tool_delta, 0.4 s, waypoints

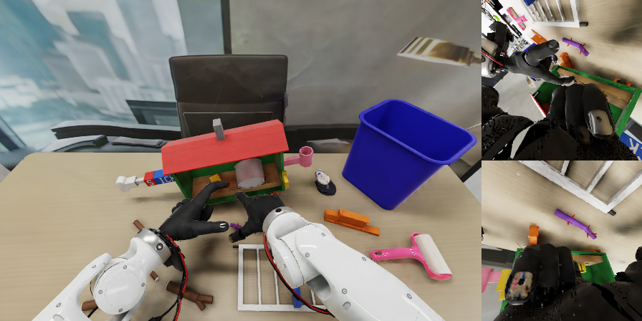R 24 556 301, -39 92 1, -9 -3 -100, 96, tips -78 -84 200, -68 -215 197, -21 -125 110, -6 -125 109, 8 -117 98. L -41 478 274, 98 18 4, -6 13 99, 94, tips -72 79 200, -53 216 201, -19 123 108, -9 124 94, 8 116 92. Camera 612, 0 72 69, 100 0 0

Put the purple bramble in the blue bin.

R505498499504516503500
